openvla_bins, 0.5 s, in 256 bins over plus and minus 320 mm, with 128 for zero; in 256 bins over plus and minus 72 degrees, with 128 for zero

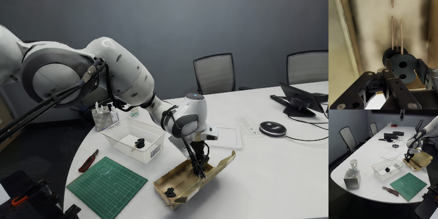R 148 252 771, 10 88 47, -49 -36 79, 41. Camera 631, -9 -88 -46

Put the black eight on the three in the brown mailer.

128 128 128 128 128 128 5
